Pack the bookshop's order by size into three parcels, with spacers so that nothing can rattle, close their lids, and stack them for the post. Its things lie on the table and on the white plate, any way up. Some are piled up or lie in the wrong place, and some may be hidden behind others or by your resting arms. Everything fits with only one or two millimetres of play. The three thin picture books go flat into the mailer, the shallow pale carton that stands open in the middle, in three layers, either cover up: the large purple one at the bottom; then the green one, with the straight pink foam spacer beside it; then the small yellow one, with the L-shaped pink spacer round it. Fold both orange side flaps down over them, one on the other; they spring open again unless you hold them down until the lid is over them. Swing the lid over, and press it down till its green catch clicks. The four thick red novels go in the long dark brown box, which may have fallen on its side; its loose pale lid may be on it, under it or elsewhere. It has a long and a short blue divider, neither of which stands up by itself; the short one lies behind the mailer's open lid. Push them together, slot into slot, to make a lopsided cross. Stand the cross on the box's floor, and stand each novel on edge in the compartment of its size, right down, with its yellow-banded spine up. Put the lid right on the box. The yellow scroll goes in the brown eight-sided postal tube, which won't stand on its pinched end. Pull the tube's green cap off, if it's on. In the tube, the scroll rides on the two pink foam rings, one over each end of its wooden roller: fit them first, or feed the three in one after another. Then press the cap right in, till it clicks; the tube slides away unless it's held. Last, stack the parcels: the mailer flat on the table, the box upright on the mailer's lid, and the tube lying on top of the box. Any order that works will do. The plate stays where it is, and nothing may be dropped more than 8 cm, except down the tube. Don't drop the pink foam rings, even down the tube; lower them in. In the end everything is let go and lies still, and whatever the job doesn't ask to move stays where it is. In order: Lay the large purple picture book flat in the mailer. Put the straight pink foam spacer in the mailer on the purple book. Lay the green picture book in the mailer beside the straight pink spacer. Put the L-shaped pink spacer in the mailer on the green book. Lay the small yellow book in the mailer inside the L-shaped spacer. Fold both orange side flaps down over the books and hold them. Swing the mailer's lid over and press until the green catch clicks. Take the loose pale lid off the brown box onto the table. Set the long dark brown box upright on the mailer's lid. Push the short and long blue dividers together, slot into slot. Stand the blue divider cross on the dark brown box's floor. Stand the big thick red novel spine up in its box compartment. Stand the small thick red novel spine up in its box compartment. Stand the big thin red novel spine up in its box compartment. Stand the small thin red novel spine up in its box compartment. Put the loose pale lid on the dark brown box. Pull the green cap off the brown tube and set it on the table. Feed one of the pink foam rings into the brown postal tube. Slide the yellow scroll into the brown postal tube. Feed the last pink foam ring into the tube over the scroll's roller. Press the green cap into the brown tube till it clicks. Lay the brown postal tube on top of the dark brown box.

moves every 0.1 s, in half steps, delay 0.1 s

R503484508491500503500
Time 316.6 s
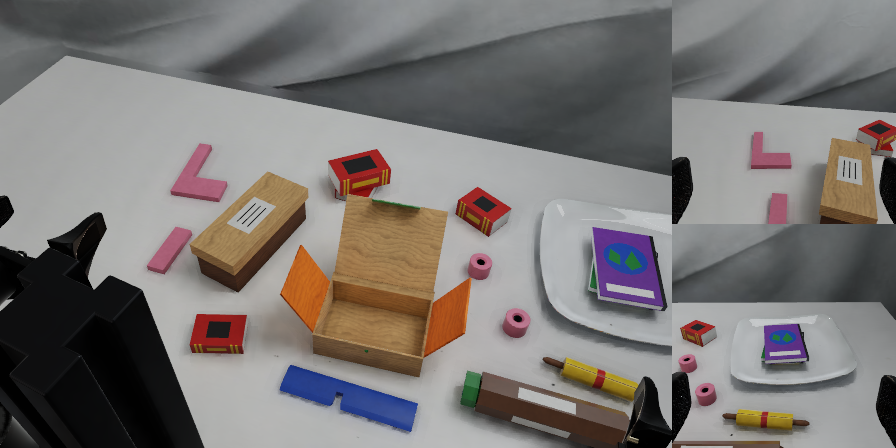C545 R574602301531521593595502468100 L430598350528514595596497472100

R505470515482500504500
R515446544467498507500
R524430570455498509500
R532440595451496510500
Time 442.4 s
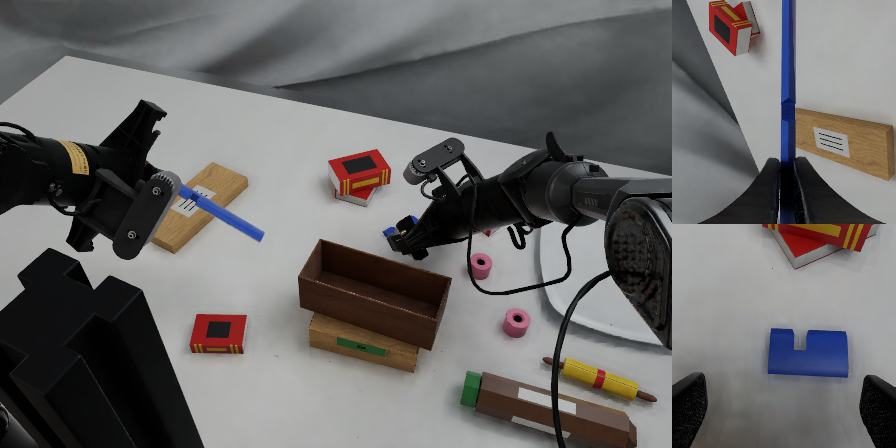C545 R528642388458576549577502564082 L454605369535567566446571455008

R520500516503508497500
R518496515504508499500
R517496513504508499500
R517496511504508499500
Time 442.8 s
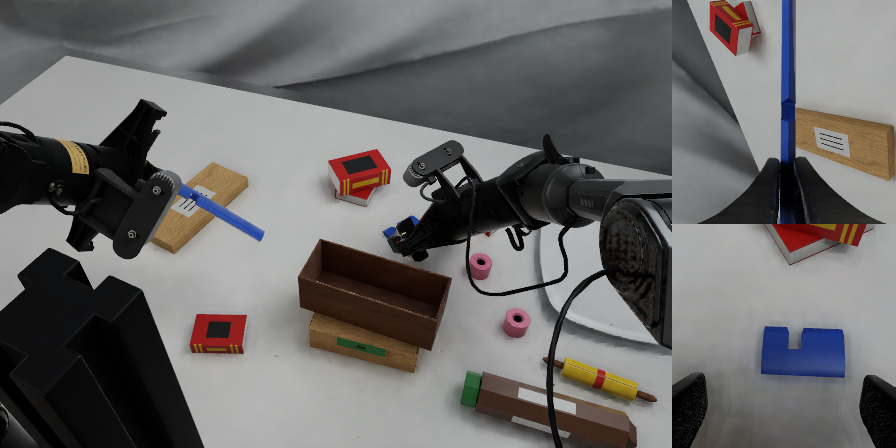C545 R528643389459577549577501563082 L454605369535567566446572455008

R517496511504508499500
R514496510502506499500
R511496507
R505496502
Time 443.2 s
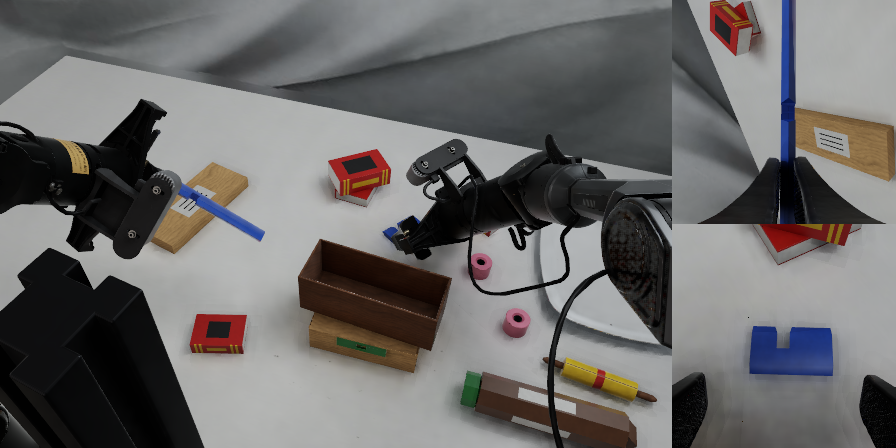C545 R530643390460576551579500562082 L454605369535567566446572455008

hold
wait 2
R486518515
R474538530
R471546533
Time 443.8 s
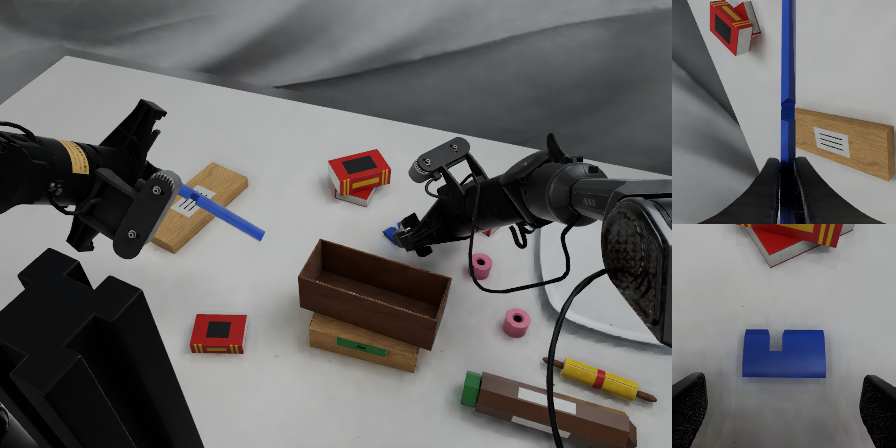C545 R530643392461576552580500560082 L454605369535567566446572455008

R470548525
R477532514
R484518508
R488508502502498499495
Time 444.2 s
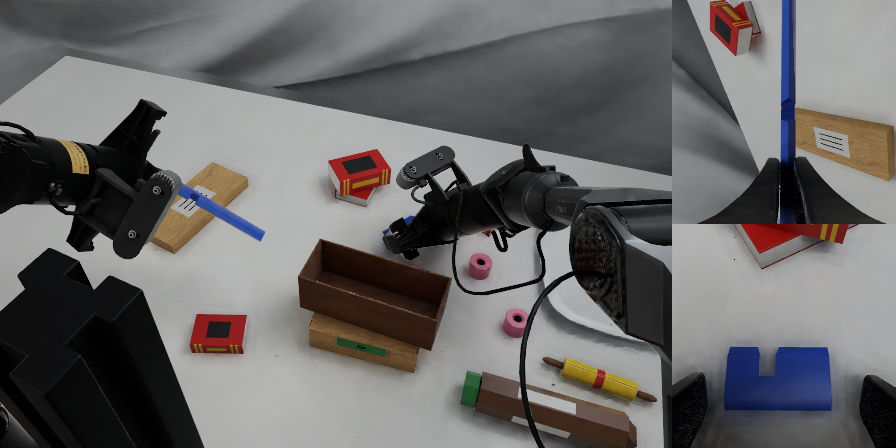C545 R527650396461576551580500560082 L454605369535567566446572455008

R490504501502498499495
R491502499
R490504497
R490504497
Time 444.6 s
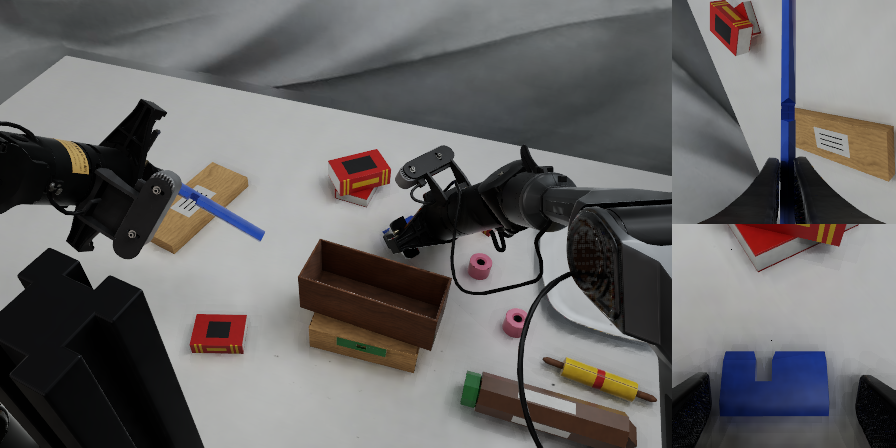C545 R527650397461576552580500560078 L454605369535567566446572455008

R490504497
R490504497500498500494
R493504498500498500494
R497502499
hold
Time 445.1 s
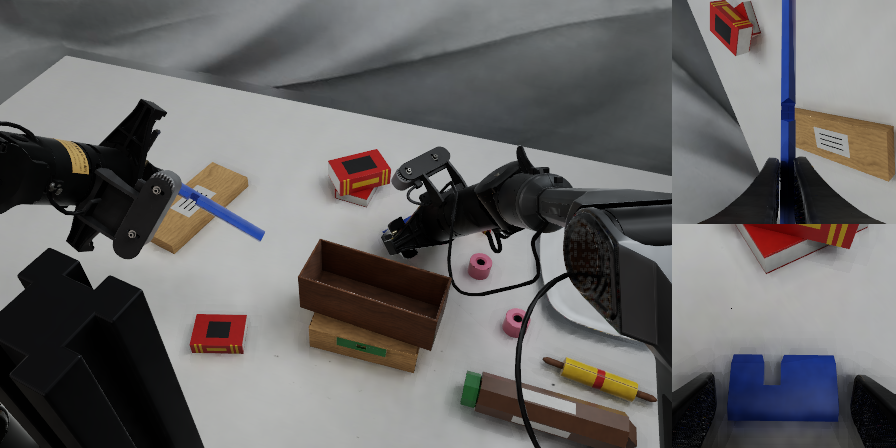C545 R526651396461576552580500561072 L454605369535567566446572455008

hold
hold
R502500499498500501494
R502500499498500501494
hold
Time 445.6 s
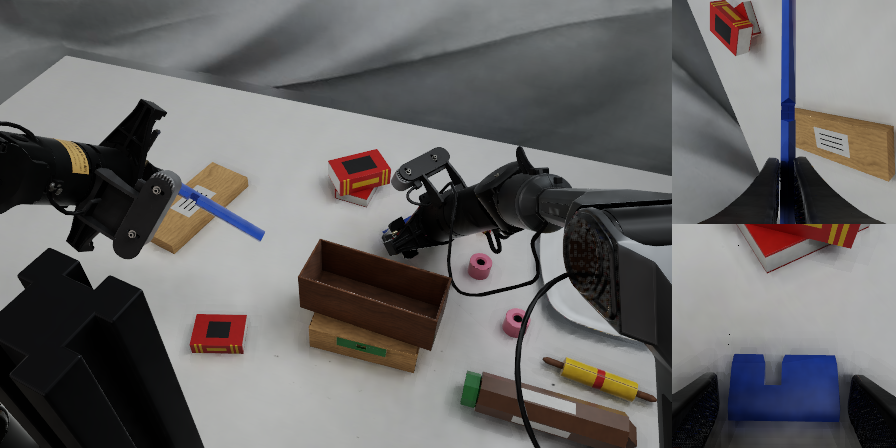C545 R526651396461576552579499561068 L454605369535567566446572455008

hold
hold
hold
R497500499500500500480
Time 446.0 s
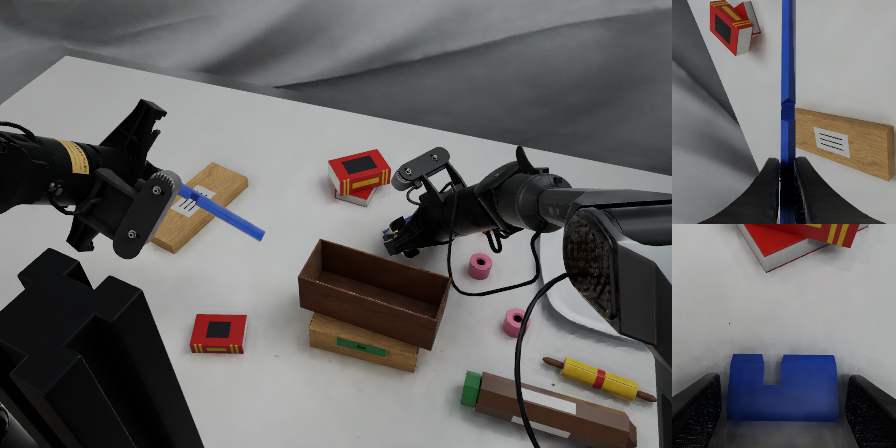C545 R526651396461576552579499561066 L454605369535567566446572455008

R497500499500500500480
R499500498500500500490
R500500500500500500491
R499500498500500500491
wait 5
R499488498
R499474498
R492464494491516516490
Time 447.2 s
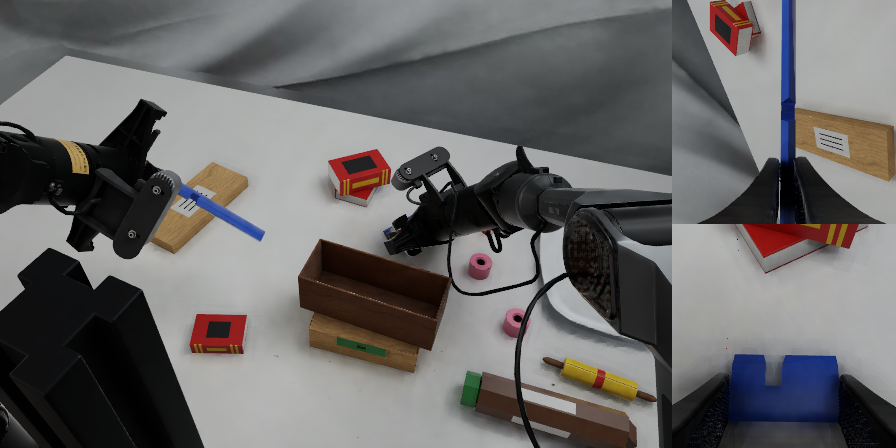C545 R526651396461576552580500560056 L454605369535567566446572455008

R484452491481530530490
R479448488474540541490
R477448487471542546490
R476448485471542544490
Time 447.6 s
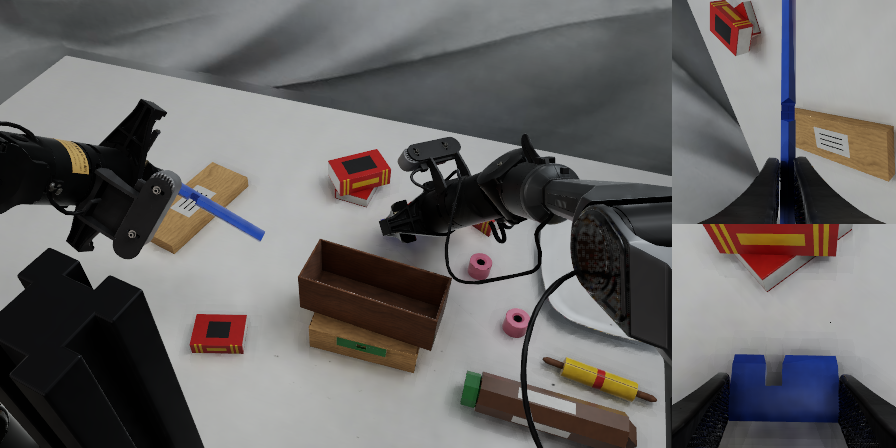C545 R525645395458575551587518545056 L454605369535567566446572455008

R476448485469544544490
R476448485467544545490
R473446484467544545490
R475446481465542546490
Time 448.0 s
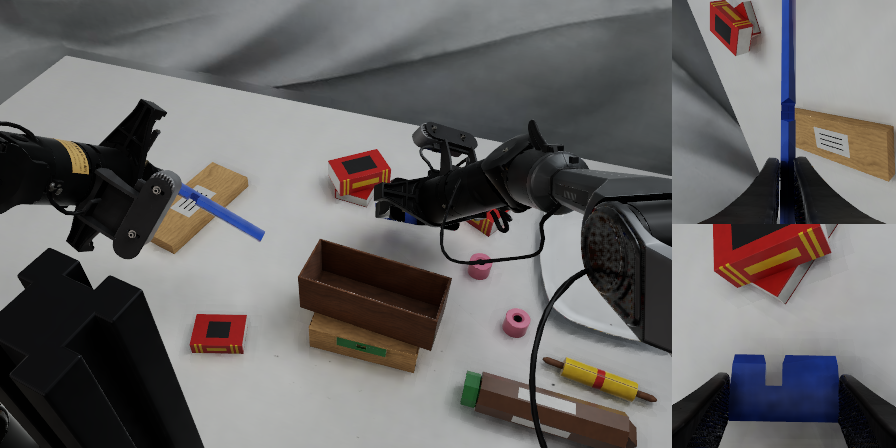C545 R522639393453574549588545517056 L454605369535567566446572455008

R475446481465542546490
R475446481465542546490
R476446481462542545490
R476446481462540543490 L508504510492494496493
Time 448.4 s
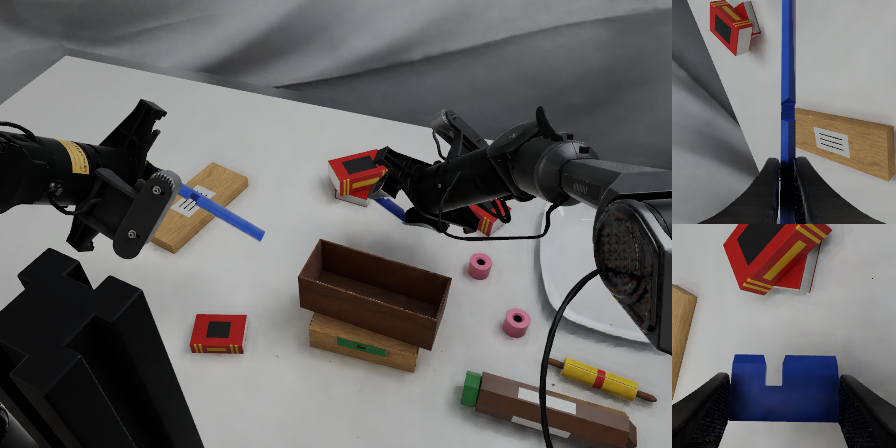C545 R519632390447571547574565485056 L454605369535567566446572455008

R476446479460540543490 L517506519485490493493
R475446477460538543490 L536516538471482484493
R475446475460538543490 L552528552459474480493
R475446475457538542490 L563540561452468476493
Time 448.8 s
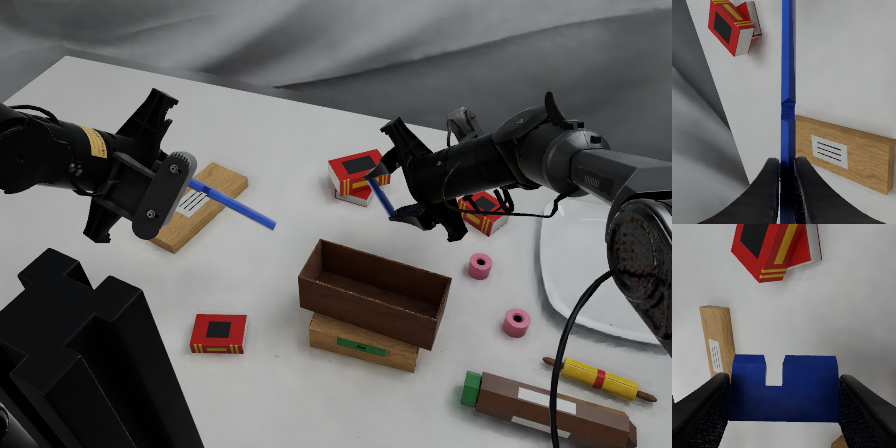C545 R516625387442568544551573454056 L457606373534572561453569445008

R474446473455536543490 L567548562450466477493
R476446472455536541490 L576558556448468478493
R478446472455536541490 L585566551448470478493
R478448472454534539490 L598560539452474478493
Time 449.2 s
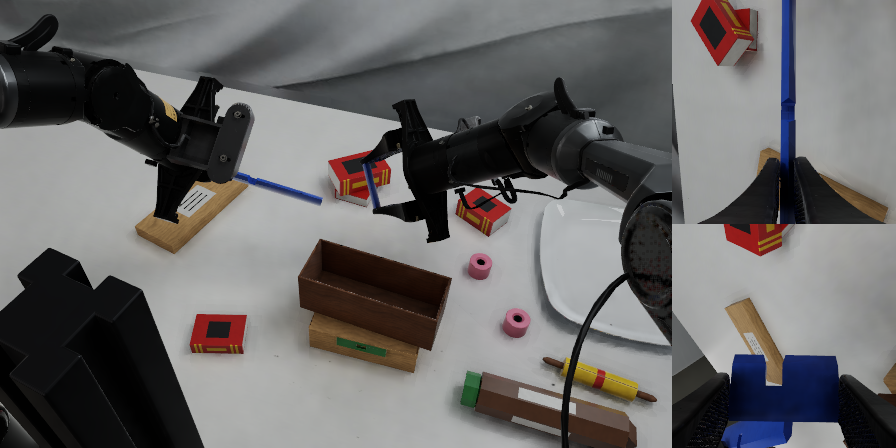C545 R512618383436565541521567429056 L469614385533582546474555420008

R477448470454534539490 L608552526459480478493
R480454473458528533490 L615518497473494482493
R481458475465524529490 L616488475485506482493
R485468482475516521490 L599470462495512487493
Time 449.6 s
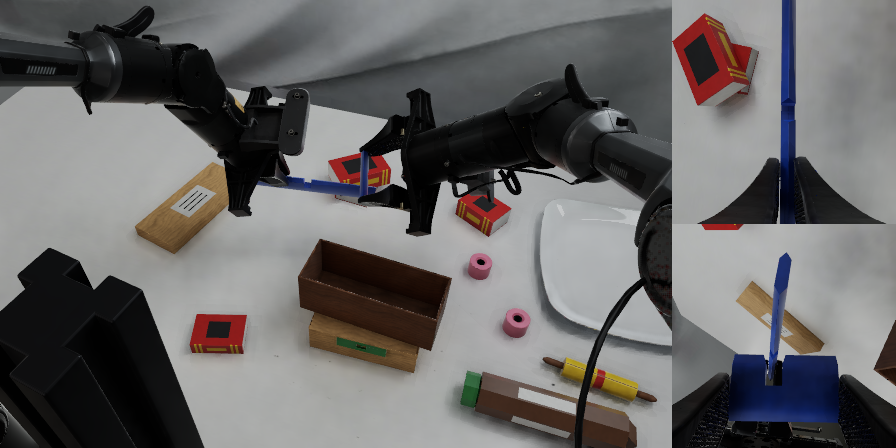C545 R510612379431562539495549413056 L485621390539586532488539409008

R489474487484510514490 L580466462501514489493
R492482490490504508490 L555476469500510494493
R494486494495502504490 L536484475499508496493
R494488496 L519492483
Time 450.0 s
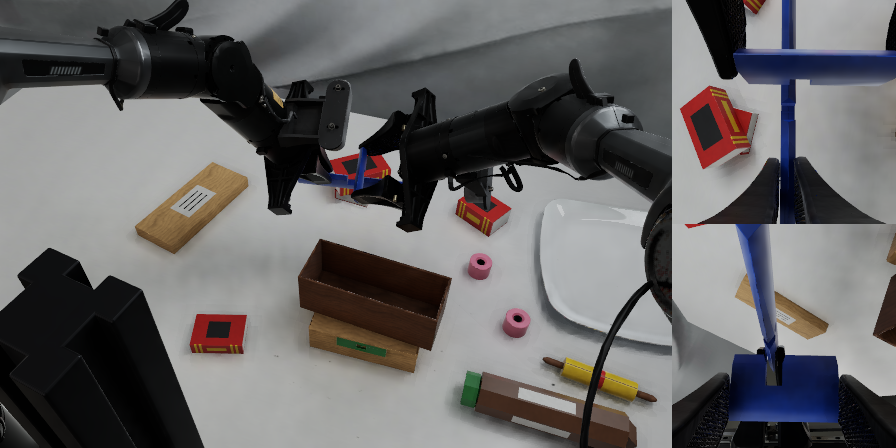C545 R508609377429560537485539409056 L498617386546584530485540410008

R497488497 L511498488
R497488497 L508500491
R497488497 L506500492
R497490499 L504500492
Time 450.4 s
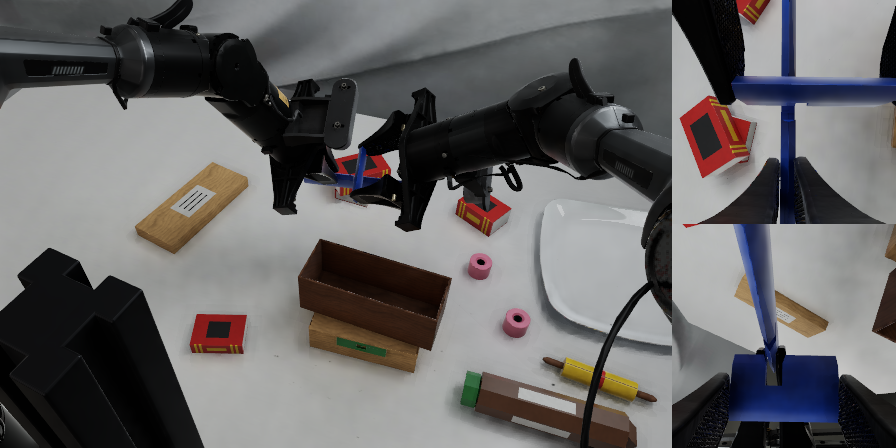C545 R508609377429560537485538409056 L499616385547584529484540410008

R497494499 L502500495
hold
hold
hold
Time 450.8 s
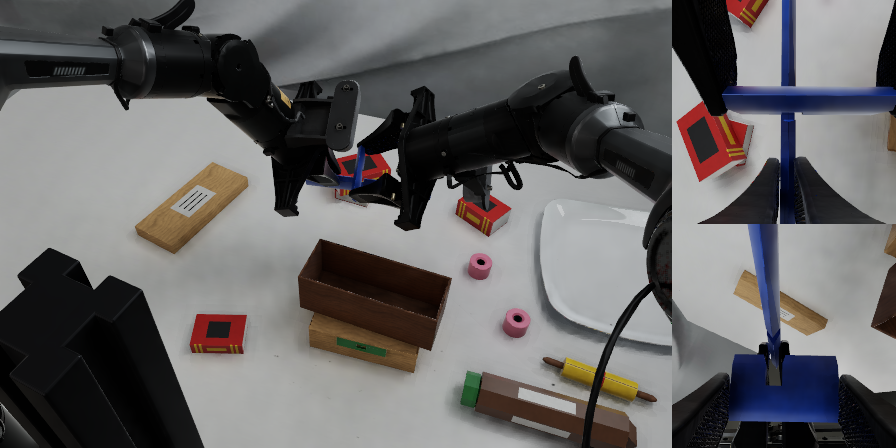C545 R508608377429560537485538409056 L500616384547584528484540410008

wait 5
R503508503502500499490
R504514507
R505520509504500499490
R505520509
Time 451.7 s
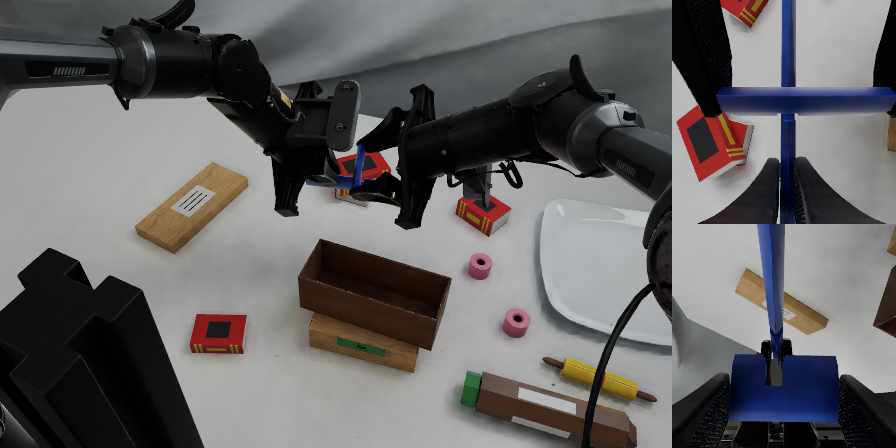C545 R508608377429560537486540409056 L500616384547584528484540410008

R506526511
R506532511
R506538511500502500490
R508536512
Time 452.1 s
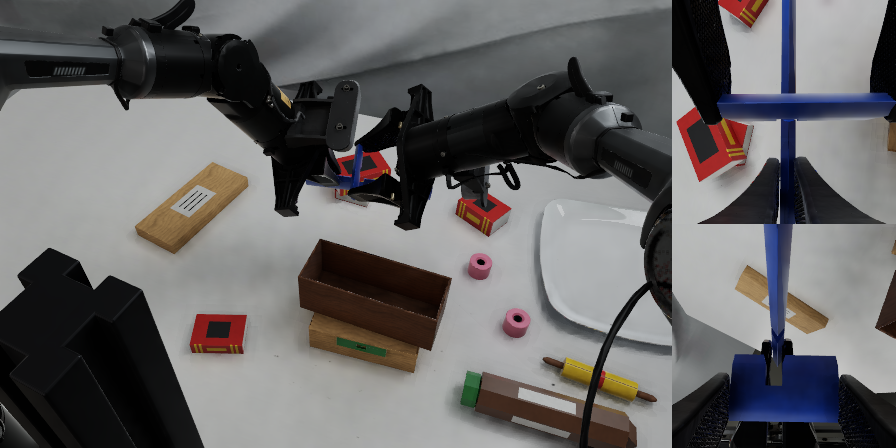C545 R507609377428559537488541410056 L500616384547584528484540410008

R508530510
R509526508
R509522508
R509522508
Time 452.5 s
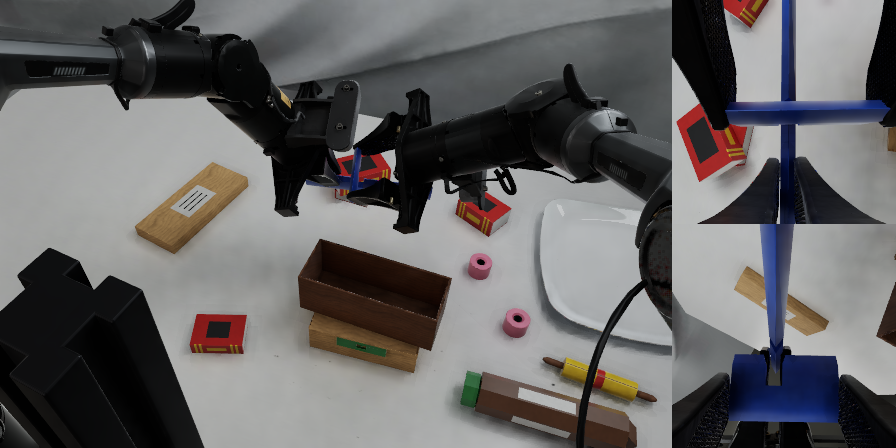C545 R507610378428559537488542410056 L500616384547584528484540410008

R509522508
R508518506
R508512504
R505504502
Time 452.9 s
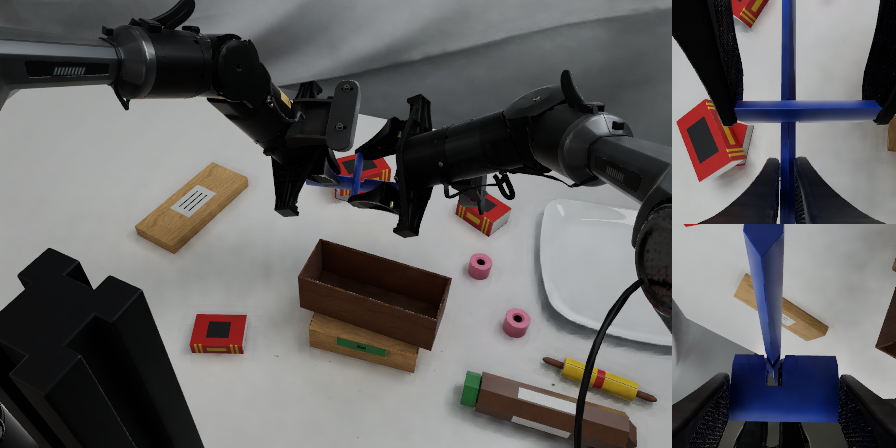C545 R508612378429559537487541410056 L500616384547584528484540410008

hold
hold
hold
R501506502503500501490
R501510504503502503490
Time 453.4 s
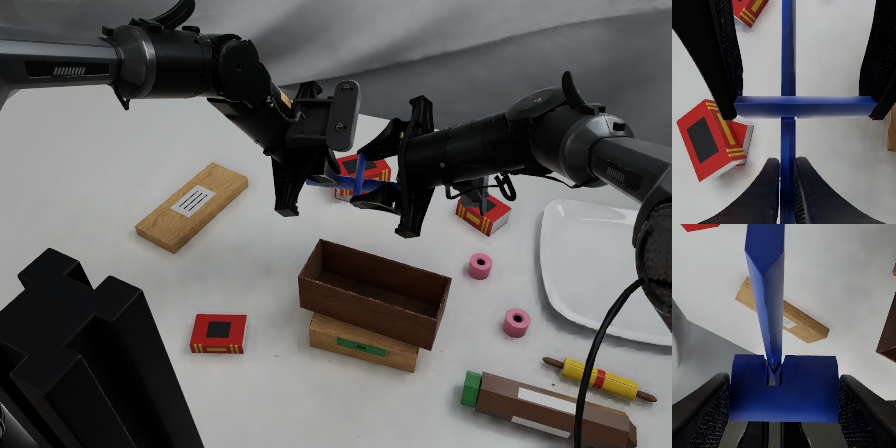C545 R508613379429559538487542410056 L500616384547584528484540410008

R503516508
R501518510
R501518510
R501516510
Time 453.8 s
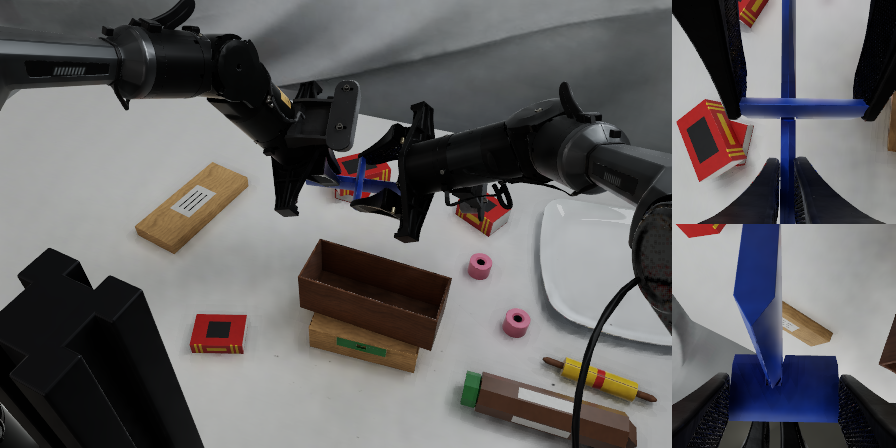C545 R508615380429558539485542411056 L500616384547584528484540410008

R503510508
R503510509
R501510510
R501508510
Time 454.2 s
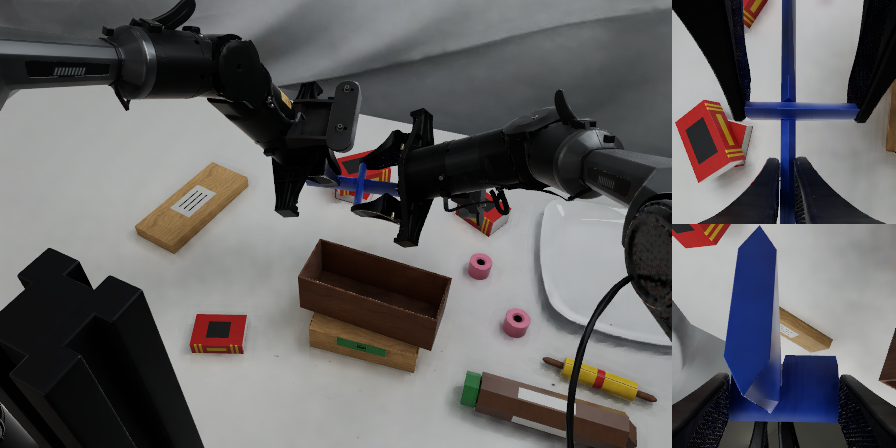C545 R509618381429558539485542410056 L500616384547584528483539410008

R503504508
R502500506
R502500506
R502500506
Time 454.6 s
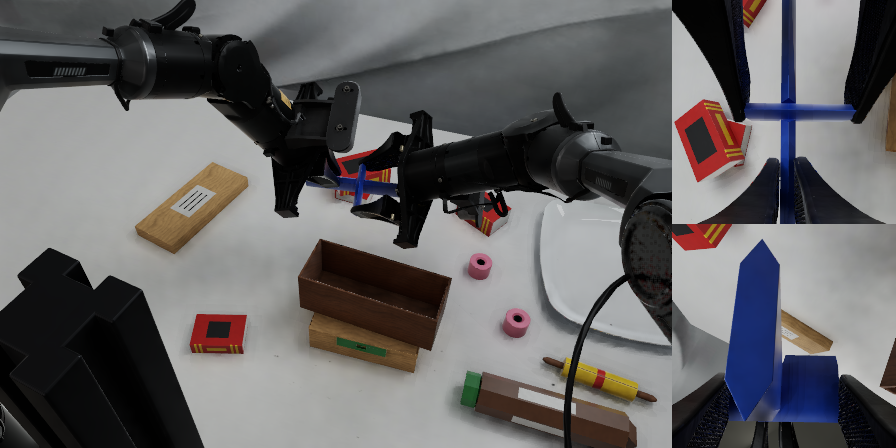C545 R509619381428558539485542411056 L500616384547584528484539410008

R502500506
R502500506
R501500504
hold
hold
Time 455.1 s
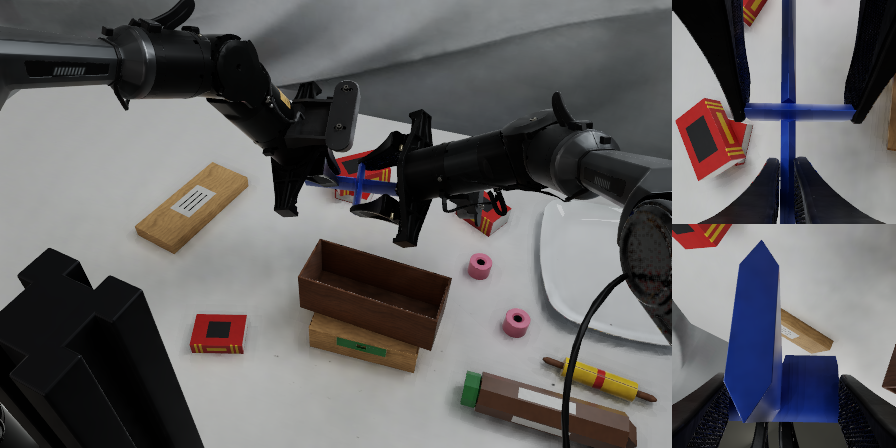C545 R508619381428558539485542411056 L499616384547584528484539410008

hold
R503500501502500499516
R503500501502500499516
R502500499500500500510
R497496497
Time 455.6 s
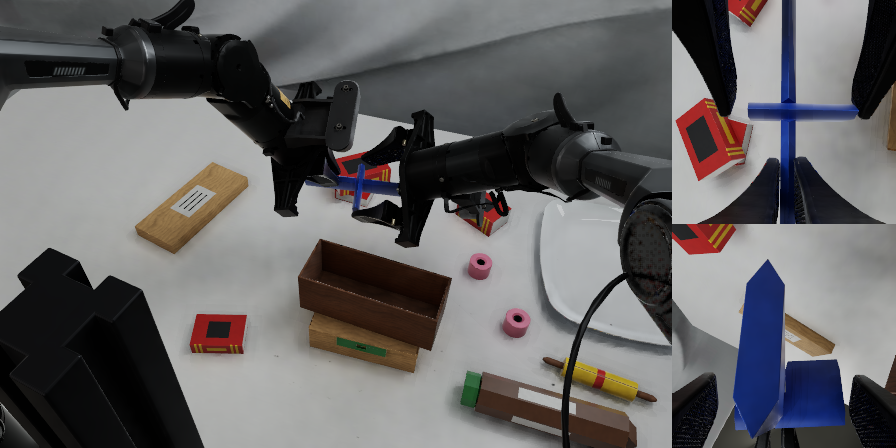C545 R509619382429558540485543411071 L500616384547584528484539410008

R494496496
R494496496
R494496496
R494498496
R494498496
R494498496
R497498497
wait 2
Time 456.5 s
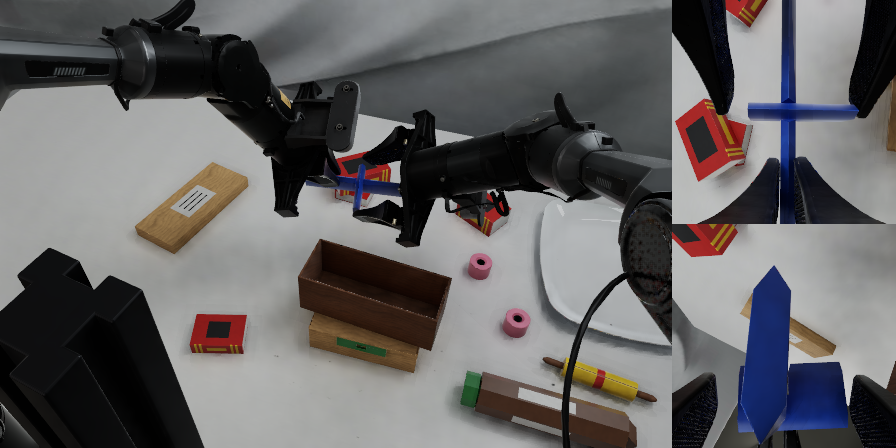C545 R510619382429558540484543411071 L500616384547584528484539410008

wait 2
R507494496
R516488490
R529474480500498500500
R543464471
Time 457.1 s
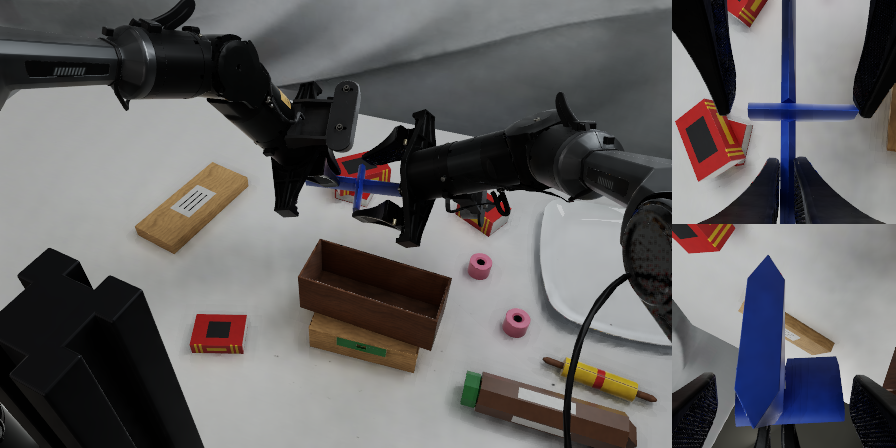C545 R510618381428558539485542411071 L500616384547584528484539410008

R571470486499506498500
R592482503499514498500
R610494518499522498500
R620502523499526498500
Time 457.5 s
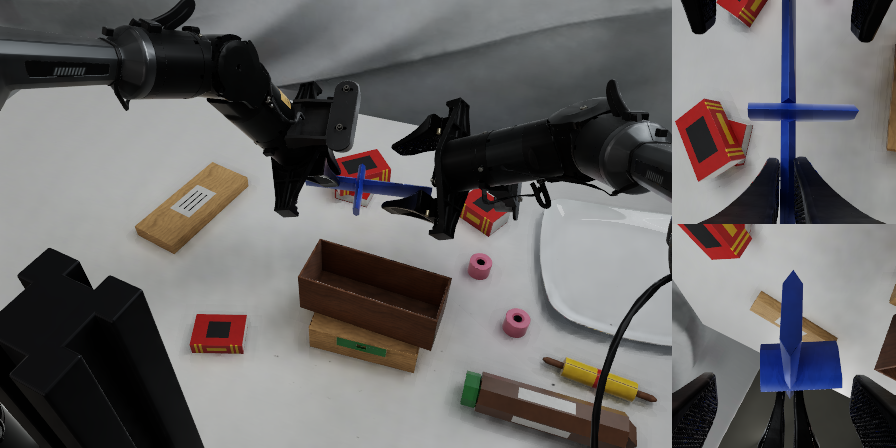C545 R520613380430557542481543411071 L500616384547584528484539410008

R622502522499526498500 L501486489499502496493
R623502519499526498500 L501472478496506495493
R621502514499526498500 L507458445487516494493
R620500510500526500500 L507452415477524495493
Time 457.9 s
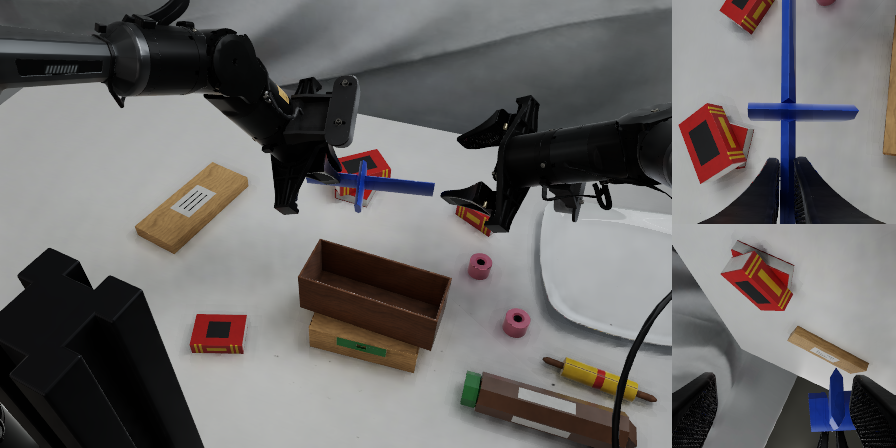C545 R540613384437557552468542415071 L500613382549583527484539409008

R603500505500522500500 L510482399464530500493
R587500502500518500500 L513514394455532505493
R559500499500512500500 L510540412455528509493
R539500497499508498500 L507556428457524510493
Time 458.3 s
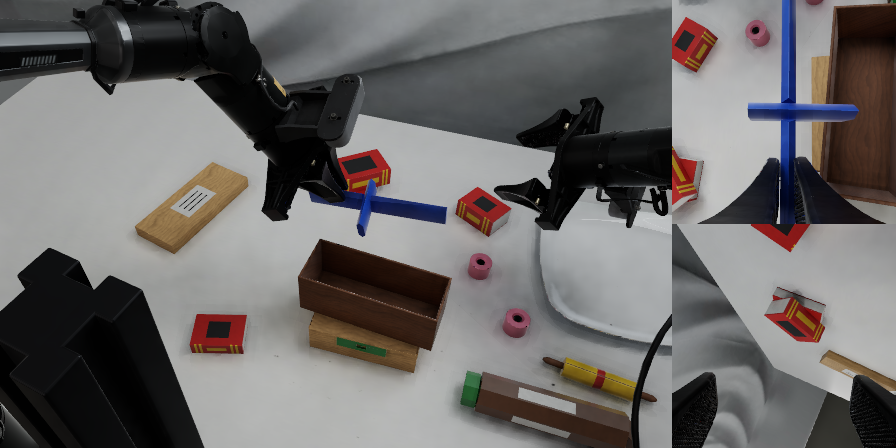C545 R556613385444557560458542420071 L502610368552586504471522407008

R522500497 L502548451469516508493
R512500498 L501536466479510507493
R508500497 L502520480487506505493
R508498497 L500512487492504503493
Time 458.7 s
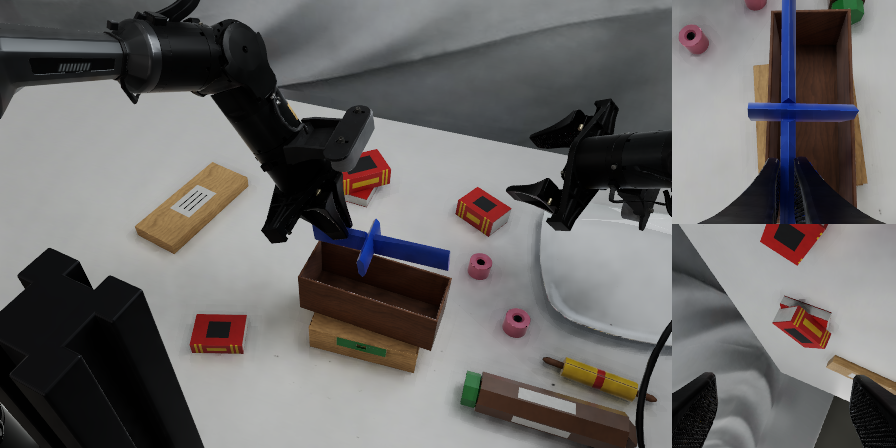C545 R559613385445557561456542421071 L502616361548587488463507407008

R508498497 L499508492494504502493
R508500497 L500508494
R506498498 L500508494
R504500499 L500508494
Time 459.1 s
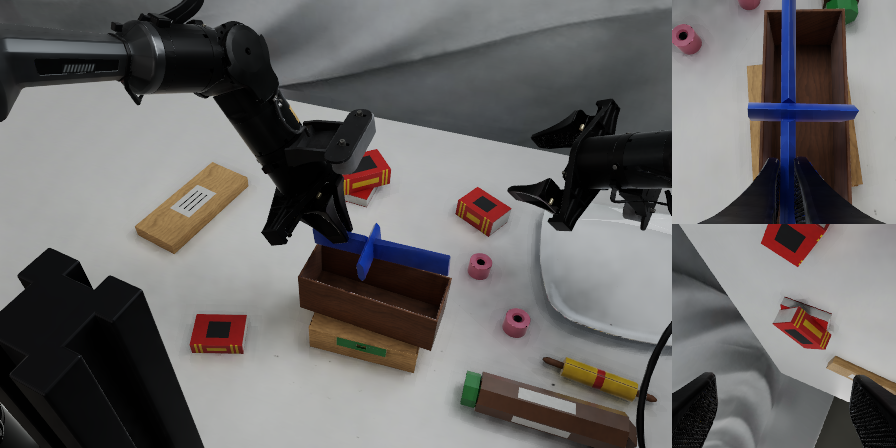C545 R559613385445558561456542421071 L503617360548587486463506407008

L498506494
L499502496
hold
hold
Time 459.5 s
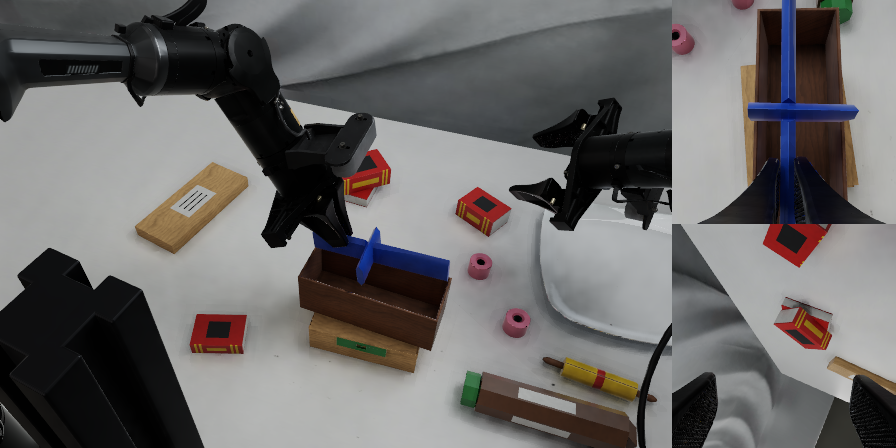C545 R559613385446558561456542421071 L502617360547587484462504408008

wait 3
L501512502501498502493
L502524499499496504493
L494522500
L485518501
L484512503
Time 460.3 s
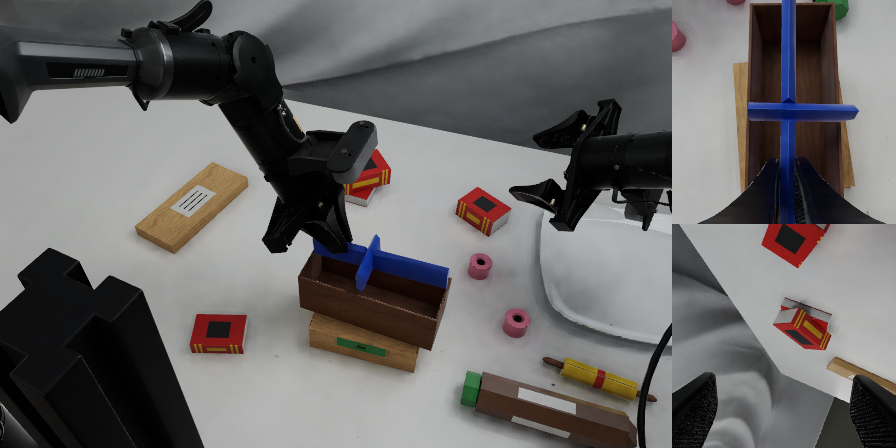C545 R559613385445558561456542421071 L502620359545587483461502408008

L489506506
L492508507
L494510508
L494514508
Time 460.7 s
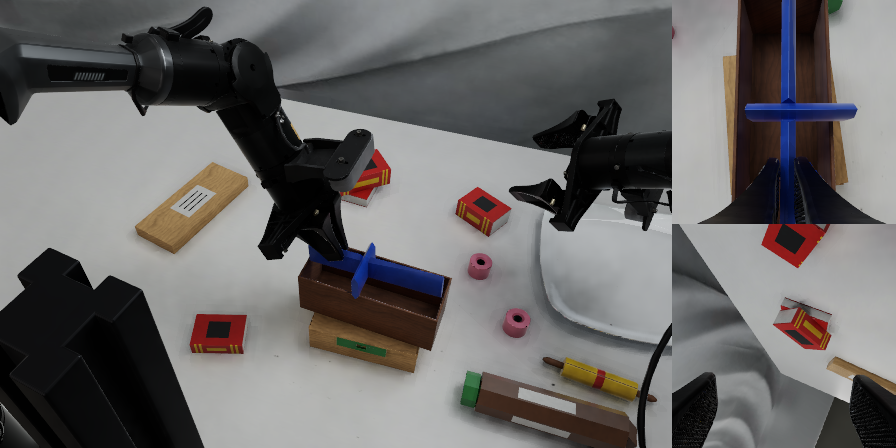C545 R559613385445558561456542421071 L501621358544588482461501408008

L495516510
L498522507503498503493
L499530504501498508493
L502538506500498513493
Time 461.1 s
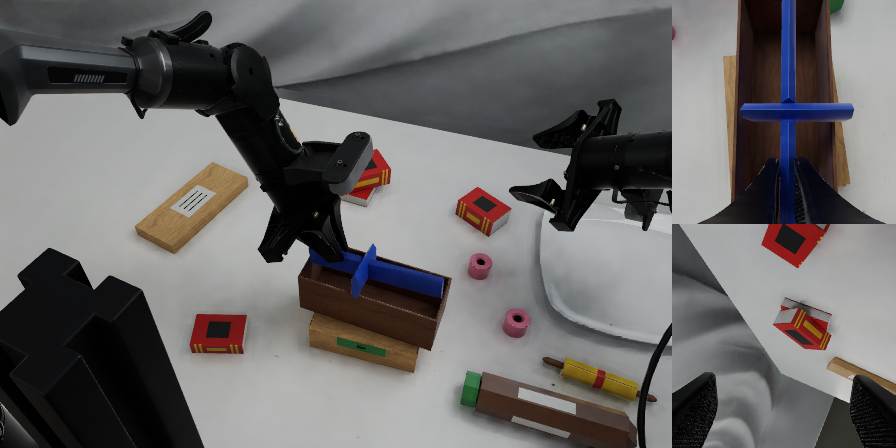C545 R559613385445558561456542421071 L501622358545587482461501408008

L503544509499498515493
L498552507501498515493
L493556504502498512493
L491560505502500512493
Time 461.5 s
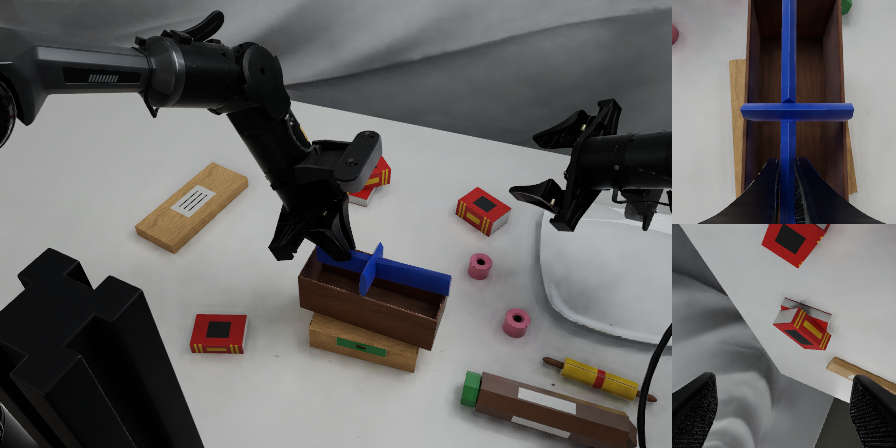C545 R559613385445558561456542421071 L503622359544588482462500407008

L489556504502500512493
L488554502501500510493
L484546501501500508493
L484546501501500508493
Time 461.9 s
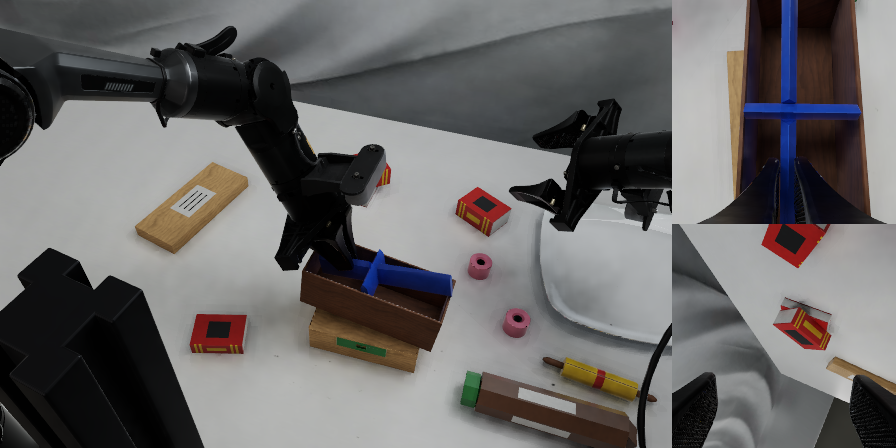C545 R559613385445558561456542421071 L504627359543589482462500407008

L484542501501500508493
L485536501501500508493
L485532501500500506493
L485530499500500506493
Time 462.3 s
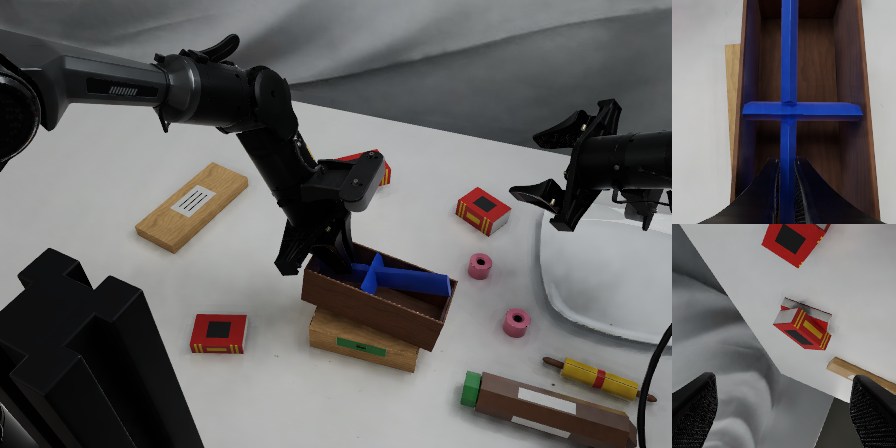C545 R559613385446558561456542421071 L504629359542589483462500407008

L485530499500500506493
L485528499500500506493
L487524498498500507493
L491518499
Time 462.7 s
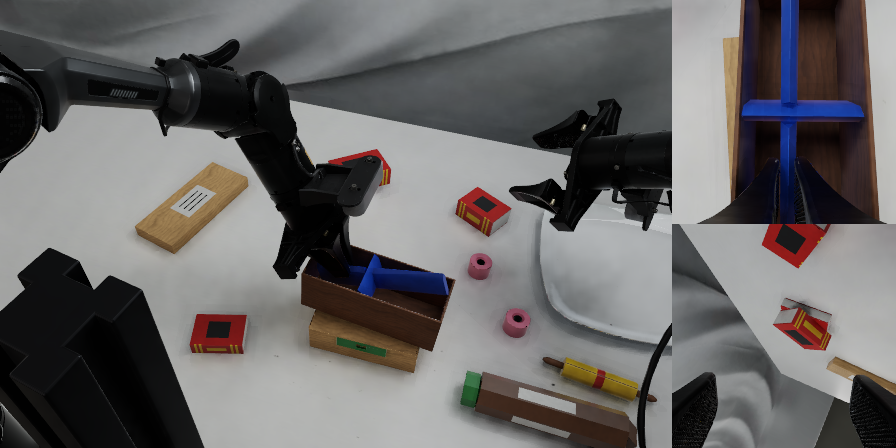C545 R559613385446558561456542421071 L503631359542589483462500407008

L493512498
L497506497
L495506498
L497506499
L497506499
L497506499
L497504499
L497504499
L497506499
L497504499
L497504499
L497504499
L497504499
L497504499
L498504501
L497504499501500502514
L497504499501500502508
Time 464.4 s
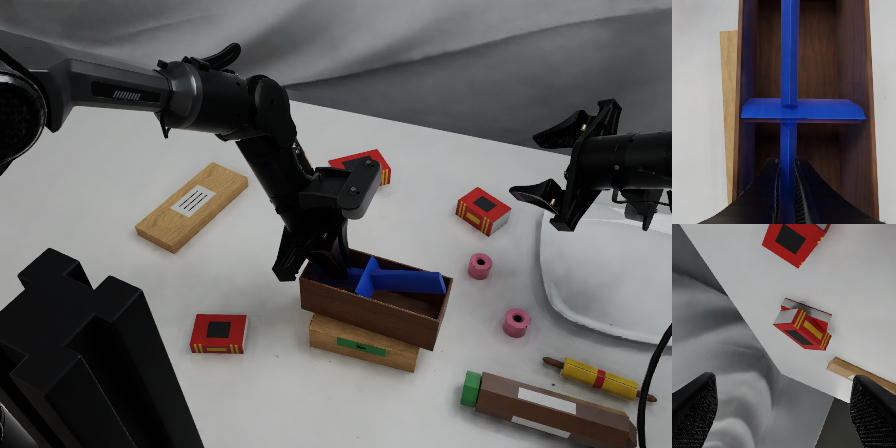C545 R559613385446558561456542421071 L503632359541590483462499407009

L498504501
L510482503502496495500
L513476506502496493500
L511478507502496493500
